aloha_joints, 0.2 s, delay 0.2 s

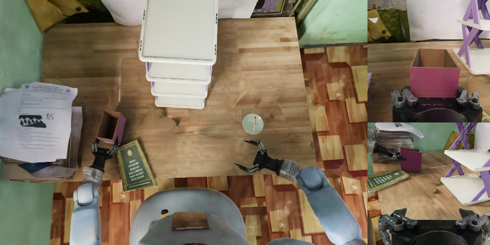R joints -85 35 19 90 27 21 -42, 323 -227 180, 42 79 -44, 89 -45 6, 102. L joints 81 -70 -37 -75 -17 -14 22, 433 347 91, 92 -19 -35, -20 -98 0, 76. Camera 183 11 1324, 23 -1 -97, -3 -100 0
[1.407, -1.221, -0.654, -1.312, -0.302, -0.249, 0.390, 0.73, -1.490, 0.603, 0.329, 1.575, 0.465, 0.371, -0.730, 0.99]

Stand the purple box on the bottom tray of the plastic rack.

[1.443, -1.211, -0.674, -1.400, -0.314, -0.208, 0.381, 0.58, -1.617, 0.628, 0.484, 1.413, 0.678, 0.527, -0.882, 1.00]
